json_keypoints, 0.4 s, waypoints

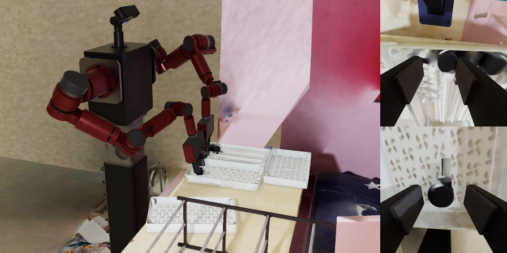R 399 -61 37, 17 11 -98, 0 -99 -11, 53. L 372 116 56, 1 0 -100, -6 100 0, 42. Camera 938 -1681 851, -32 88 -34, 94 34 0
{"right": {"points": [378.0, -73.3, 154.4, 398.8, -24.6, 40.8, 398.6, -96.8, 33.0]}, "left": {"points": [370.8, 115.7, 175.7, 370.1, 147.0, 55.8, 373.6, 84.7, 55.7]}}

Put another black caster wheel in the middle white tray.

{"right": {"points": [378.3, -73.6, 154.7, 399.1, -24.9, 41.1, 398.8, -96.8, 33.2]}, "left": {"points": [370.7, 128.6, 180.6, 370.1, 159.4, 60.6, 373.5, 98.1, 60.6]}}
